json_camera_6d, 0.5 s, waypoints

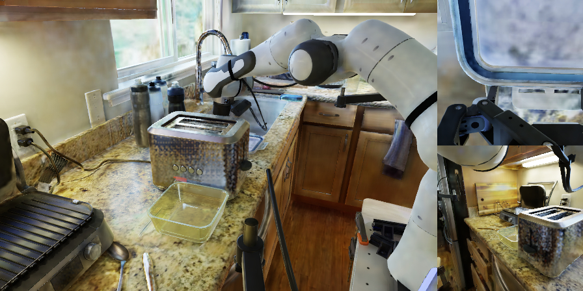R -6 -29 1239, -13 88 46, -41 37 -83, 88. Camera 482, 0 -91 -41
{"arm": {"position": [-0.006, -0.029, 1.239], "rotation": [0.904, 0.296, -0.308, -0.407, 0.373, -0.834], "gripper": 0.088}}

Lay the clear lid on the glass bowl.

{"arm": {"position": [0.069, -0.018, 1.204], "rotation": [0.836, 0.343, -0.428, -0.536, 0.346, -0.770], "gripper": 0.088}}
